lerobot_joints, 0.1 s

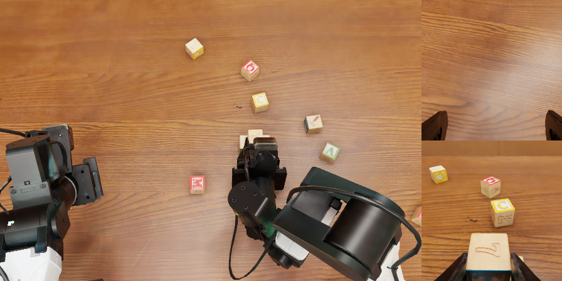R joints 54 118 25 67 51 20, 320 -42 54, 97 0 -26, 0 -100 0, 29. L joints 11 50 38 -44 0 0, 236 292 153, 55 9 -83, 17 -99 0, 71. Camera 12 33 907, 35 2 -94, -1 -100 -2
{"right_j1.pos": 53.5, "right_j2.pos": 118.4, "right_j3.pos": 24.9, "right_j4.pos": 67.1, "right_j5.pos": 50.9, "right_j6.pos": 20.0, "right_grip.pos": 29, "left_j1.pos": 10.6, "left_j2.pos": 49.9, "left_j3.pos": 37.5, "left_j4.pos": -43.8, "left_j5.pos": -0.1, "left_j6.pos": 0.3, "left_grip.pos": 72}

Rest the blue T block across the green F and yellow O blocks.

{"right_j1.pos": 53.2, "right_j2.pos": 119.1, "right_j3.pos": 25.1, "right_j4.pos": 67.2, "right_j5.pos": 50.5, "right_j6.pos": 19.9, "right_grip.pos": 16, "left_j1.pos": 10.6, "left_j2.pos": 49.9, "left_j3.pos": 37.5, "left_j4.pos": -43.8, "left_j5.pos": -0.1, "left_j6.pos": 0.3, "left_grip.pos": 73}
